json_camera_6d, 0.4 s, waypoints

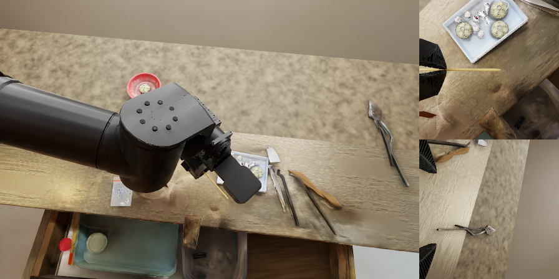R 482 145 466, -24 -50 83, 96 -24 13, 95. L -16 73 609, 0 37 93, -75 61 -25, 2. Camera 654, 0 -37 -93
{"right": {"position": [0.482, 0.145, 0.466], "rotation": [-0.140, -0.833, -0.536, 0.961, -0.244, 0.129], "gripper": 0.095}, "left": {"position": [-0.016, 0.073, 0.609], "rotation": [0.661, 0.697, -0.279, -0.751, 0.613, -0.246], "gripper": 0.002}}

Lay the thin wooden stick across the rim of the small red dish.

{"right": {"position": [0.482, 0.145, 0.466], "rotation": [-0.140, -0.833, -0.536, 0.961, -0.244, 0.129], "gripper": 0.095}, "left": {"position": [-0.058, -0.023, 0.641], "rotation": [0.640, 0.713, -0.286, -0.769, 0.595, -0.236], "gripper": 0.000}}
